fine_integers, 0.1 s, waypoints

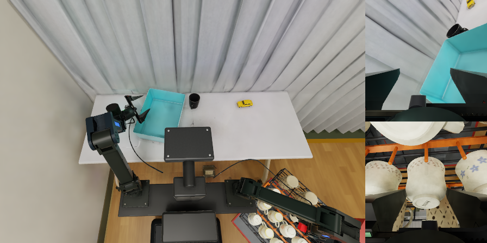R -124 -661 -122, 28 -40 -88, 82 57 0, 65. L 449 231 205, 69 -71 -16, -53 -34 -78, 84. Camera -84 23 993, 47 0 -88, 0 -100 0
-12354,-66088,-12247,12363,23747,-3185,6470,44928,23094,20490,-15369,17657,-19910,8428

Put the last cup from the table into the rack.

-12082,-66130,-12063,12202,23625,-3161,2380,44935,23046,20546,-15374,17651,-19904,8440
